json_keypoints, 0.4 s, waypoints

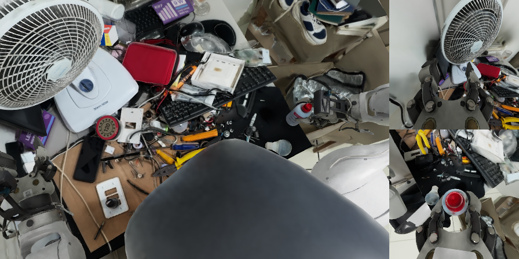R 166 -428 130, 58 58 -57, 71 -71 -1, 42. L 474 210 413, 96 -26 -4, -26 -97 0, 60. Camera 166 -6 1009, 18 -15 -97, -63 -78 0
{"right": {"points": [97.0, -498.5, 198.1, 144.2, -406.4, 129.9, 188.1, -450.3, 129.2]}, "left": {"points": [358.0, 241.2, 418.3, 463.3, 171.3, 413.0, 484.2, 248.7, 413.3]}}

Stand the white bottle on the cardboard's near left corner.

{"right": {"points": [100.0, -499.9, 208.2, 152.9, -413.9, 139.6, 184.9, -445.3, 139.6]}, "left": {"points": [358.1, 241.5, 418.5, 463.1, 170.6, 413.0, 484.6, 249.6, 413.3]}}
